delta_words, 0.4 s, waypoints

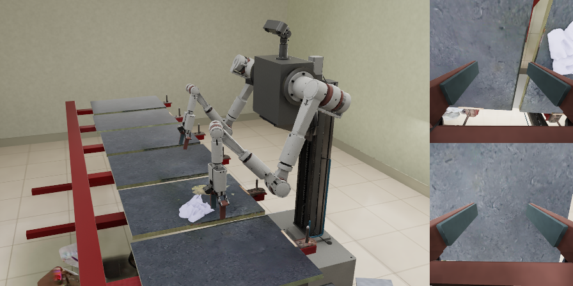R -178 790 2103, -23 97 -10, -34 2 94, 78. L 11 772 1346, 1 100 -1, -38 2 92, 78. Camera 861, 0 34 94, 100 0 0

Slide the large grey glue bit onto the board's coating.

R right 42 up 11 near 153 ccw 5
